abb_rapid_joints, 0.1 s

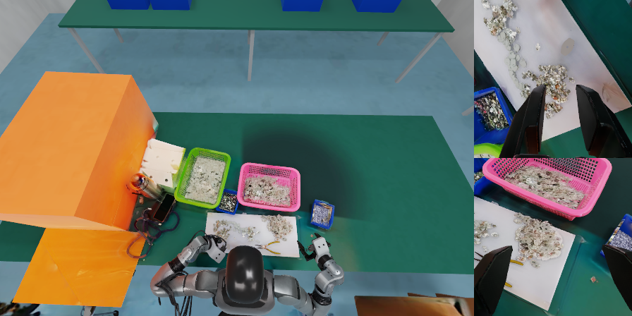R joints 10 -38 -67 -50 14 74 83, 177 -274 214, 74 32 -59, 40 -92 0, 82. L joints 8 75 3 -50 11 3 -68, 145 128 103, 9 -40 -91, -74 58 -33, 27. Camera 74 36 1164, 46 2 -89, 5 -100 0
T_ROB_R: MoveAbsJ [9.6,-38.1,-67.0,-50.0,14.3,73.5,83.3], vmax, fine, tool0;
T_ROB_R: g_MoveTo 81.8;
T_ROB_L: MoveAbsJ [8.1,75.1,2.7,-50.2,11.2,2.7,-68.4], vmax, fine, tool0;
T_ROB_L: g_MoveTo 26.5;

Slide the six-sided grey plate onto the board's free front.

T_ROB_L: MoveAbsJ [-3.9,75.6,-13.1,-52.4,17.3,7.8,-72.0], vmax, fine, tool0;
T_ROB_L: g_MoveTo 25.3;
